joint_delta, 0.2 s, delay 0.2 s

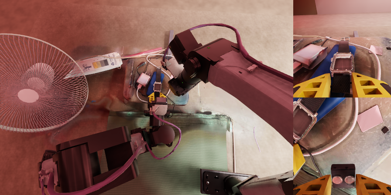R joints 32 114 89 -58 0 -10, 338 -95 65, 9 5 -99, 68 -73 2, 24. L joints -67 136 51 69 -71 -14, 306 -12 26, 99 7 -9, 7 -100 -2, 20. Camera 153 1 544, 26 5 -96, 11 -99 -3

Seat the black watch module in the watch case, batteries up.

R500500496509500500494 L500500499501501500495
